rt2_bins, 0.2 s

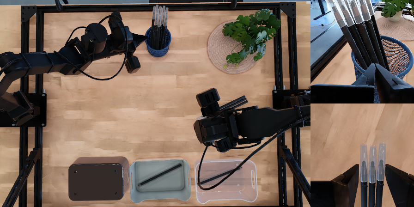R -36 -150 95, 6 23 -97, 92 37 14, 29. L 227 48 106, 33 -86 -39, -94 -35 0, 0. Camera -19 12 859, 4 1 -100, -2 -100 -1

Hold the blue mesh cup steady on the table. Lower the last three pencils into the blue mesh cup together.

0 157 142 160 170 124 90 255 129 127 130 125 126 127 255
